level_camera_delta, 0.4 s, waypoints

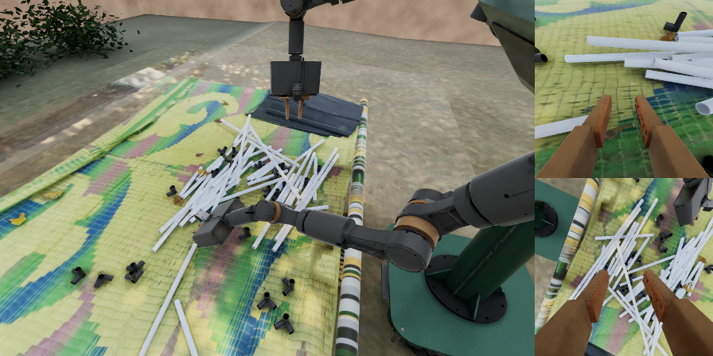R 80 366 733, 0 94 -34, -99 -3 -10, 30. L -206 632 514, -72 62 31, 40 0 92, 21. Camera 668, 0 64 77, 100 0 0

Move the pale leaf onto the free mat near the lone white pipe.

R500500500500500500499 L500506498499500500493
